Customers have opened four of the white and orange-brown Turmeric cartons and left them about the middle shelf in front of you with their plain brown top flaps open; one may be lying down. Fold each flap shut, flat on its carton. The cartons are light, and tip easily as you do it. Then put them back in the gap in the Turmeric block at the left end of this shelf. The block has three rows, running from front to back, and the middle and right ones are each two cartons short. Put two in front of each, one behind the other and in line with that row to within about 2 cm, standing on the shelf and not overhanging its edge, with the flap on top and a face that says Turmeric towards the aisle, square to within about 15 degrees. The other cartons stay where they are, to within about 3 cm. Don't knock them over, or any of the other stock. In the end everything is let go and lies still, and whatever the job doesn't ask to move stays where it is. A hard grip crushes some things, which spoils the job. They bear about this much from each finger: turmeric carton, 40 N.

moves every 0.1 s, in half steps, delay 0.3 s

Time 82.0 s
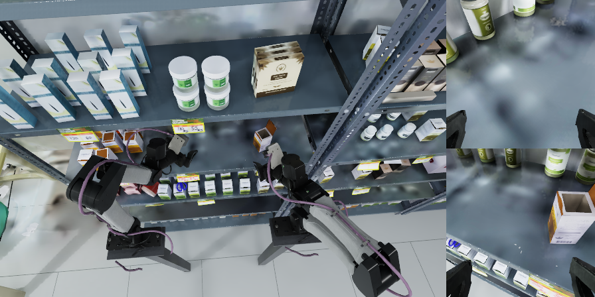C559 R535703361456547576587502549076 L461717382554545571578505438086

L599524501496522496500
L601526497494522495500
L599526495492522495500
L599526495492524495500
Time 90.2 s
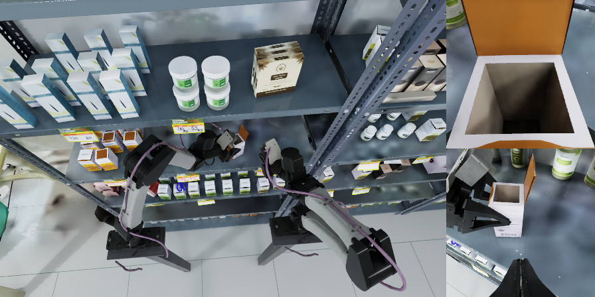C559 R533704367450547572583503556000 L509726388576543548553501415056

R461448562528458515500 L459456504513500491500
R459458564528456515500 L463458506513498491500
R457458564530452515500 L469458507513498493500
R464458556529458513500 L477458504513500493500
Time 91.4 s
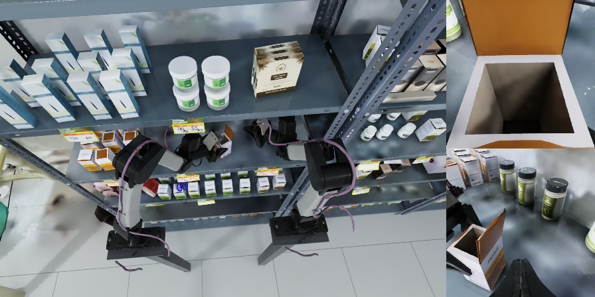C559 R517702396418527550552500586000 L496726389575541552556501417056

R453484509500506504500 L498472504502498496500
R457490491498506504500 L498472504
R460498483498506502500 L498472504
R462510478496506502500 L498472504
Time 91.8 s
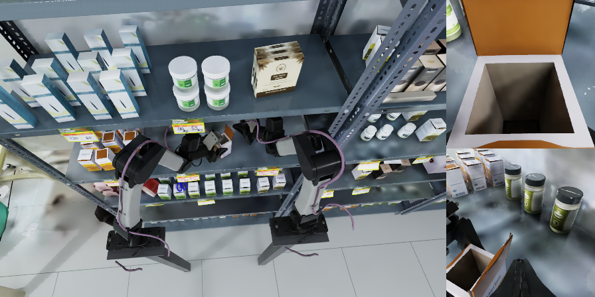C559 R507703399416526548549500587000 L496726389575541552556501417056

R465522474494504499500 L498472504
R478520483494504499500 L498472504
R483524488496504500500 L498472504
R485530490496504500500 L498472504
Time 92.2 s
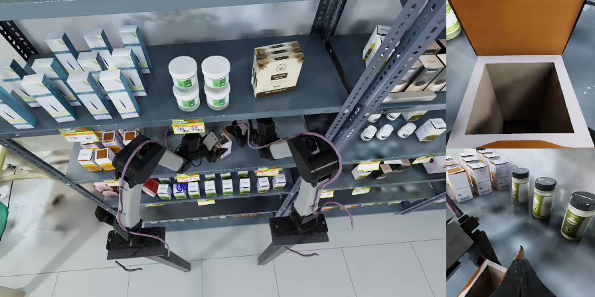C559 R499703396416526548550500587000 L496727389575541551556500417056

R487534490494504499500 L498472504
R491538493494502499500 L498472504
R496536496494502499500 L498476504
R500532498 L498486502
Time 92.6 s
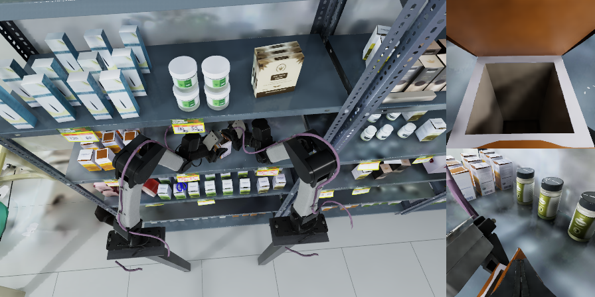C559 R495705393417525549551500586000 L496726389575541551556500417056

R500532496494502497500 L496498502
R500532496 L496502500
R502532496494500497500
R502538496492500497500 L496502500
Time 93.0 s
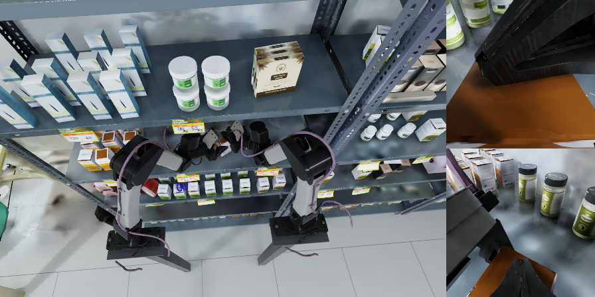C559 R494707392417525549551501586000 L496723389576539552557501418056

R503538494491498495500 L496502500
R504538496491500495500 L496502500
R505536494491500495500
R504534496491500495500
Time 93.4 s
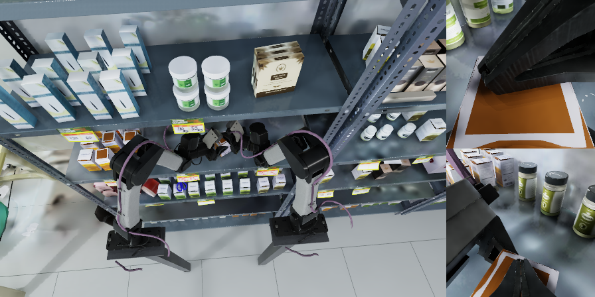C559 R493709392417525549551500586000 L496723389576539552557501418056

R504532496491500495500 L498496502
R505532494491500495500 L500496504
R505530494491500495500 L500496504
R505530494491500495500 L500496502
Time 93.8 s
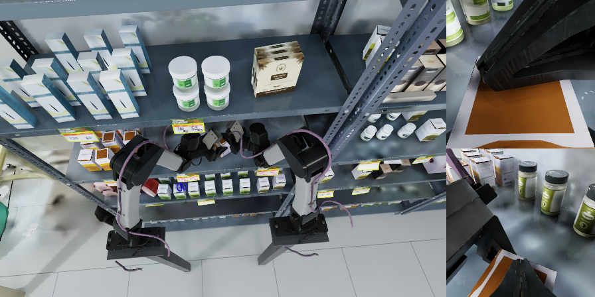C559 R493710392417525549551500586000 L496724389575540552557501418056

R505530494491500495500 L500496504
R504530496491500495500 L500496504
R505530494491500495500 L500496502
R505530494491500495500 L500496502
R504530496491500495500 L500496504
R504530496491500495500 L500496504
R504530496491500495500 L500494504
R504528496491500495500 L500494504
R504530496491500495500 L500496504
R504526496492500495500 L500492504
R504524496492500495500 L502490504
R504524496492500497500 L501490506
R504522496492500497500 L501490506
R504522496492500495500 L501490506
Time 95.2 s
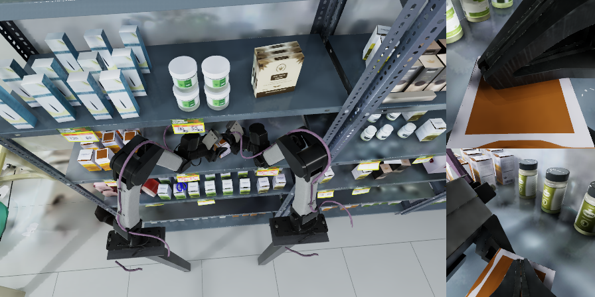C559 R493710392417525549551501586000 L496725388575541552557500418056

R506522497492500495500 L503488506
R506522497492500495500 L503490506
R504522496492500495500 L503490506
R505522494492500495500 L503490506
R504522496492500495500 L503490506
R511494489492498497500 L501490506
R518466482494494497500 L501490506
R533448472496494496500 L504490504
R546434463500492498500 L502494504
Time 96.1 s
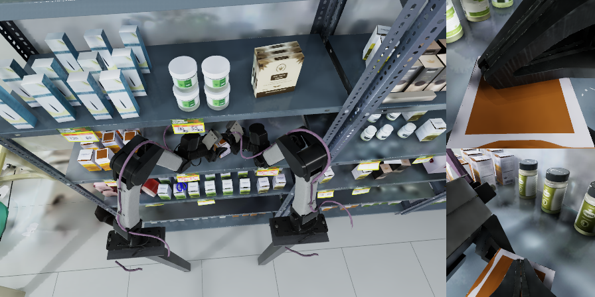C559 R493710392417525549551501586000 L495725388575541552557500418056

R559444456500494498500 L475494505498492500500
R566464447498494496500 L451490509498482500500
R547486457496494496500 L453492507498484502500
R545496455493504493540 L439496503496480502500
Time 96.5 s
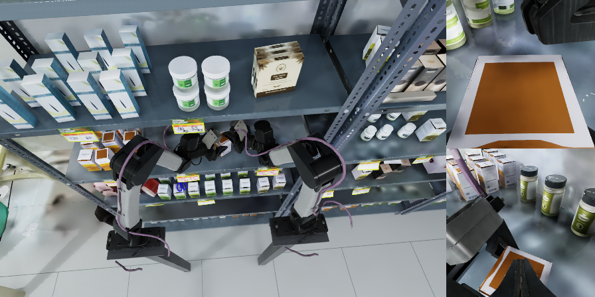C559 R498702389416526548550501586000 L496723389576538553557501418056

R548500451489514493540 L428500498494478501500
R554500452489520493527 L424506492494476503500
R551500453489526491540 L416506493494474503500
R546510453485530488540 L416506493496474504500
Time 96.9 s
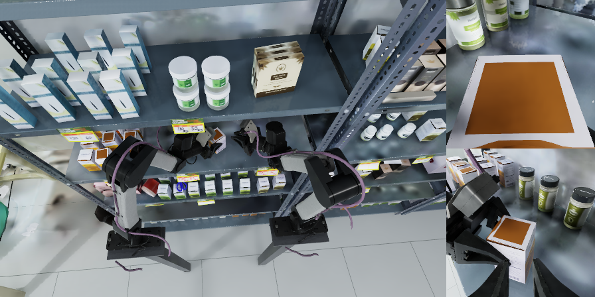C559 R507699383418528549552502585029 L488719390572537559563501423056

R546522449481532486529 L413510490494476503500
R542526448481532486510 L409514490494474503500
R545532455481534486500 L409516488494474503500
R547536459479534486500 L411518486496474504500
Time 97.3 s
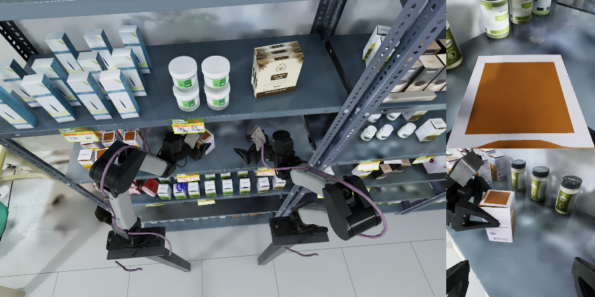C559 R514697376424531557560501580080 L477718389565537566571500430056

R548536465481532488500 L409516486496472504500
R546534471483528488500 L409514486496472504500
R543534473485526488500 L411512484496472502500
R537530476487522490500 L409514482496472502500
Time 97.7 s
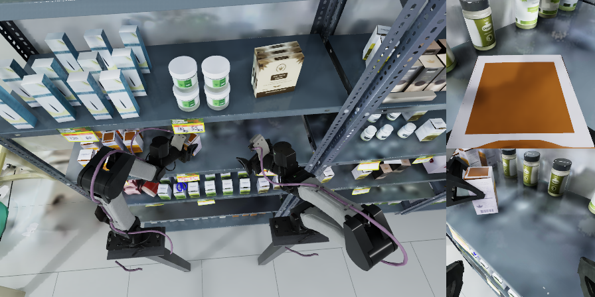C559 R519698366434538564570502571089 L460718387554538575581500442056

R532524479491520493500 L410518480496470502500
R528520485493518493500 L412518480496470504500
R521514490494512495500 L412518478496470502500
R514512498494508497500 L410516478496470502500
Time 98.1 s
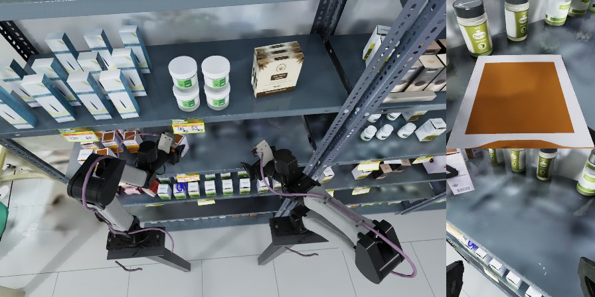C559 R524701361442543569577502564089 L446717385542538582589500454056

R510506501496506498500 L410518476496470502500
R508502501 L412518476496470502500
R506500503 L412518474498470502500
R504498502 L414516474498470502500
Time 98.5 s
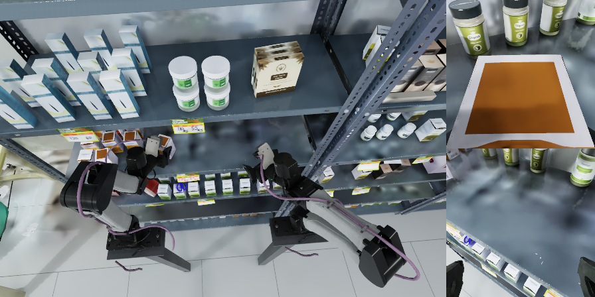C559 R526703360446546570580502561089 L431717382529537588595500469056

R504496502 L415516472498468502500
R504494502 L415512472498468502500
R502494502 L418512475498470502500
R502494502 L418522477496472502500
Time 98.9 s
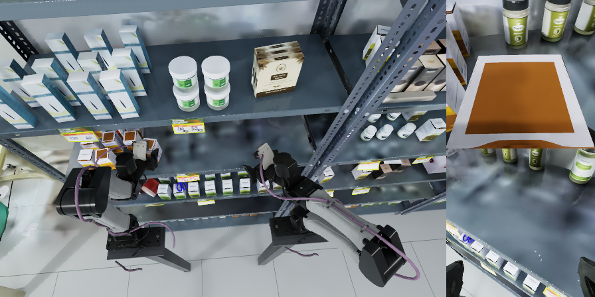C559 R526703360447547570580501560089 L417718379514536592599500485056

R502494502 L420532479492476501500
R502492502 L429542486490482501500
R502492502 L442550494488488501500
R500492502 L469548505490496501500
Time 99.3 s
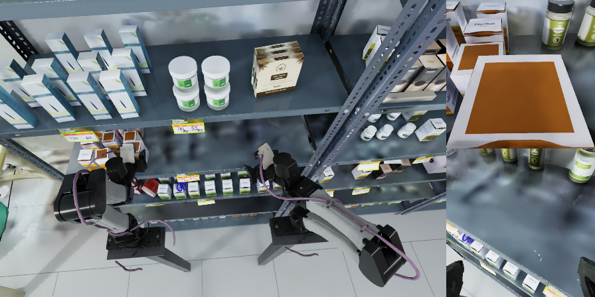C559 R526704360447547570580501560089 L403717376497534594600501502056

R500492502 L484536514
R500492502 L494528521500502504500
R500492502 L496528520
R500492502 L498532514
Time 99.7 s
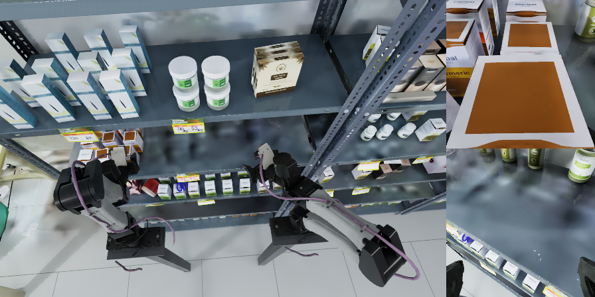C559 R526704360447547570580501559089 L393722374489537592599500512056

R500492502 L499530512
R500492502 L504524504496502502514
R500492502 L507522495494502501514
R500492502 L511522487492504501511
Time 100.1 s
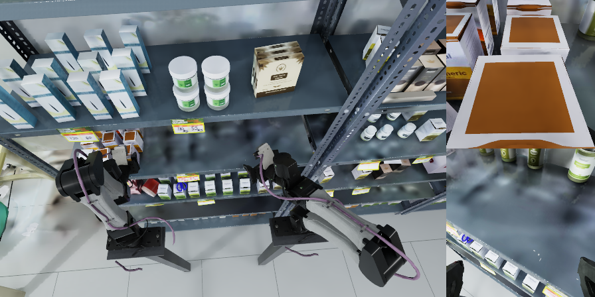C559 R526704360447547571581501559089 L392725377489537592599500512056

R500492502 L512532481488504499500
R500492502 L515534474480504496500
R500492502 L516534468472504495500
R498490502 L514520463470504495500
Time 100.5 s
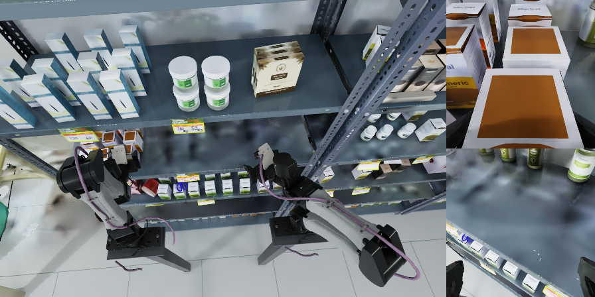C559 R526704360447548571581502559089 L391723378488532594599501512067

R498492502 L515520459466504494500
R500494502 L513522459463502492500
L510524461461502492500
L511526459457502491500
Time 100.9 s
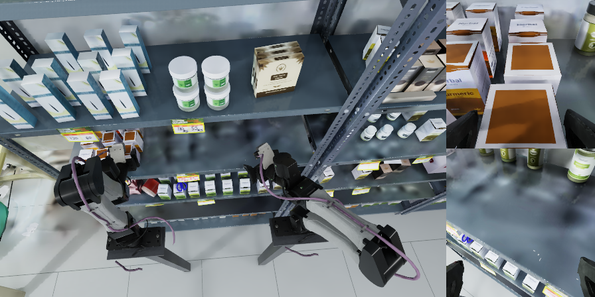C559 R526703360448547571581502559089 L392717377488530595599503512067

L509524459457502491500
L506528442455502489513
L502534428451504489513
L497542419451504489517
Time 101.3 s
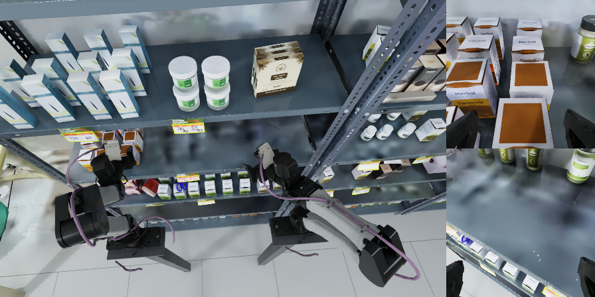C559 R526703360448547571581502559089 L392708375488532594599503512067

L500546424453506487511
L506554430455508487507
L514558447461510486500
L517550456467510486500
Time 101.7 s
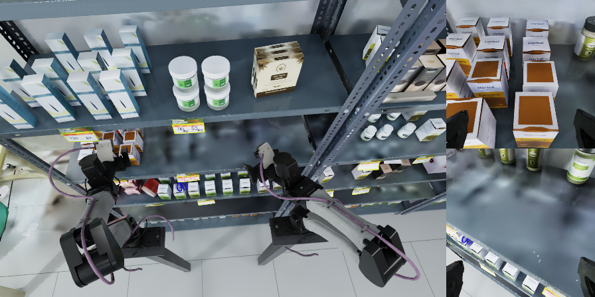C559 R526703360448547571581502559089 L389700367485538591599505514085

L516540462471510487500
L512528465475508489500
L511522469479508492500
L513524471481508490500
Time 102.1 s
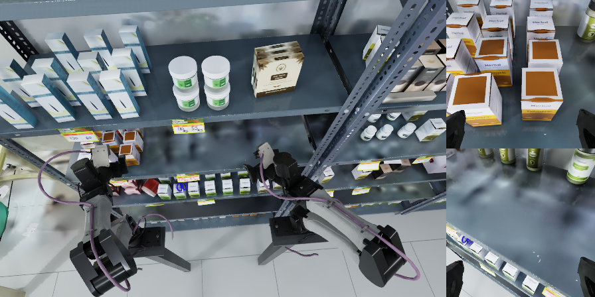C559 R526703360448547571581502559089 L387702360486548587599504514088

L515528475481508490500
R500502500 L515526477481506490500
R500504500 L513522477483506492500
R500504500 L511520477485506492500
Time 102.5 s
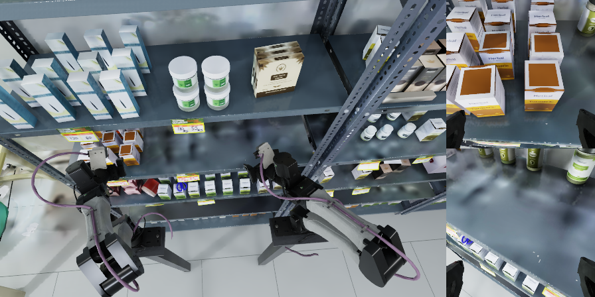C559 R526703360448547571581502559089 L386701357487550586599504513088

R500504500 L510522481485506492500
R500504500 L513526487485506490500
R500504500 L517526490487506490500
L515524492487506490500
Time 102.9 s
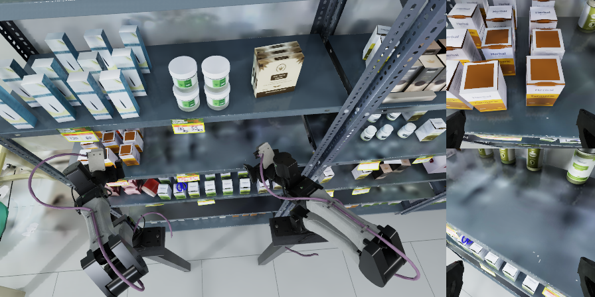C559 R526703360448547571581502559089 L386701355487551585599504513088

L515524492487506490500
R500504500 L515526492487506490500
R500504500 L513526491487504490500
R500504500 L513526489487504490500
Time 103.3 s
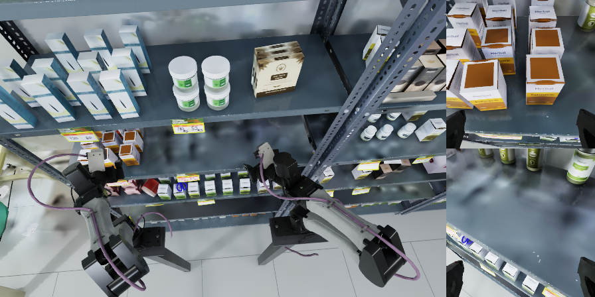C559 R526703360448547571581502559089 L386701355487552585599504512088

R500506500 L513526489487504490500
R500508500 L513526489487504490500
R500508498 L513526489485504490500
R502508498 L513526491485504490500
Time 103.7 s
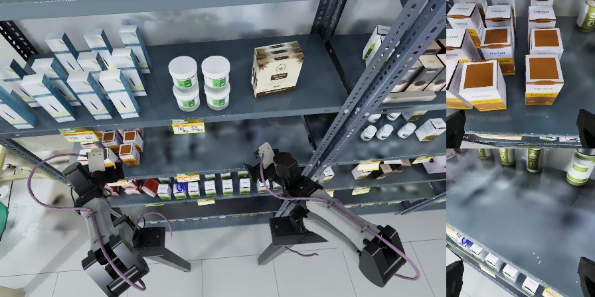C559 R526702360447546571581502559089 L386701355488551585599504512088

R502508498 L511522491487504490500
R502508498 L509518493491504493500
R500508496 L509516493491504493500
R500508496 L509516493491502493500
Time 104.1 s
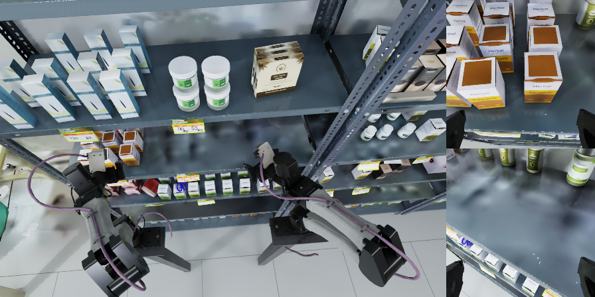C559 R526702360447546571581502559089 L387702354488553584599503512088

R500508498 L511516495491502493500
R502508498 L511516495491502493500
R502508498 L509518495491502493500
R502508498 L509518493491502493500
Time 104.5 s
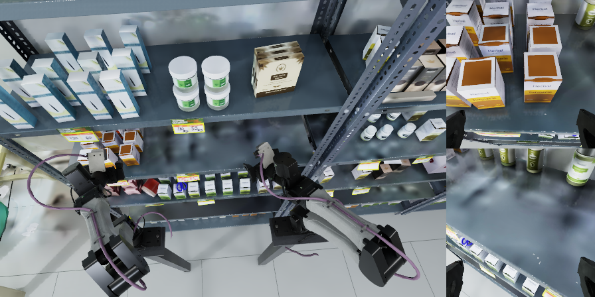C559 R526702360447546571581502559089 L387701354489553584599503511088

R500508496 L509518493491502493500
R500508496 L509518495491502493500
R500508498 L509520495489502493500
R502508498 L509520495491502493500
R502508498 L509518495491502493500
R502508498 L509516495491502493500
R500508496 L509518495491502493500
R500508496 L509516495491502493500
R500508498 L509516495491502493500
R502508498 L509516495491502493500
R502508498 L509516495491502495500
R500508498 L509516495491502493500
R500508496 L509514495492502495500
R500508498 L507514495492502495500
R502508498 L506512497492502495500
